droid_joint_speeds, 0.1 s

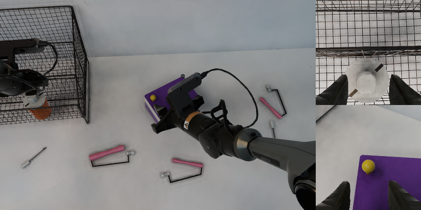R joints 32 104 -48 3 -19 -5, 397 -44 103, 69 45 -57, 54 -84 -1, 35. L joints 0 102 -80 -4 49 2, 429 291 159, 37 -1 -93, -1 -100 1, 36. Camera 10 -6 783, 49 -3 -87, -6 -100 0

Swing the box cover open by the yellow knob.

[0.00, 0.00, 0.00, 0.00, 0.00, 0.00, 0.66, 0.00, 0.00, 0.00, 0.00, 0.00, 0.00, 0.64]
